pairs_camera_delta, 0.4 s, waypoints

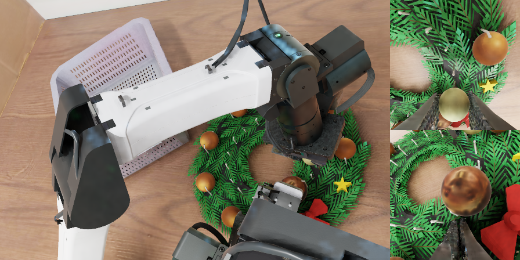R 138 136 698, 41 -38 83, 90 33 -29, 0. L 183 42 674, 36 50 79, 83 21 -51, 27. Camera 699, -39 -48 -79

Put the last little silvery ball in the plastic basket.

R: position x=+7 y=+13 z=+6 rotation rx=-3.8 ry=+0.4 rz=+0.4 | L: position x=-128 y=-71 z=+33 rotation rx=-2.9 ry=-3.7 rz=-9.7 grip=-6
